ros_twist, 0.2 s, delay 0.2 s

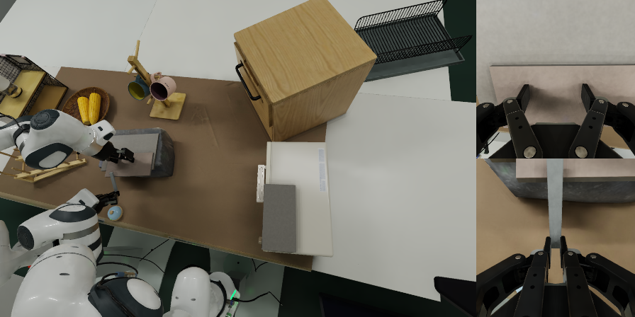R 293 70 96, 49 8 -87, 18 -98 1, 14. L 430 53 137, 1 -1 -100, 19 -98 1, 71. Camera 255 -583 921, 30 20 -93, 20 -97 -15

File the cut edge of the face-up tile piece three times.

right_twist: {linear: {x: 0.023, y: -0.111, z: 0.005}, angular: {x: -0.04, y: 0.19, z: 0.01}}
right_gripper: {position: 0.000}
left_twist: {linear: {x: 0.000, y: 0.000, z: 0.000}, angular: {x: 0.00, y: 0.00, z: 0.00}}
left_gripper: {position: 0.070}
